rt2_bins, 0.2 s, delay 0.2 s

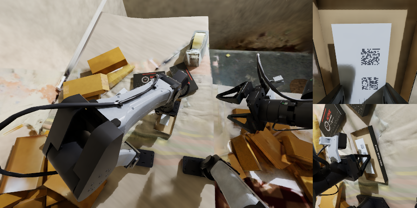R 209 -168 213, 30 59 -75, -43 -61 -66, 98. L 224 26 38, -2 -3 -100, -18 -98 3, 41. Camera 64 19 565, 35 12 -93, 13 -99 -8

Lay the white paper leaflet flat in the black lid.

0 128 128 128 128 128 128 0 128 128 124 128 128 128 153
